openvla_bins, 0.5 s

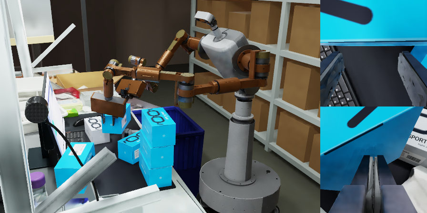R -206 -8 1799, -39 87 -31, -78 -13 61, 0. L -248 75 1587, -10 75 65, 97 20 -9, 39. Camera 1279, 0 -94 -34

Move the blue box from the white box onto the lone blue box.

148 132 115 127 136 132 1 134 131 118 128 142 134 122
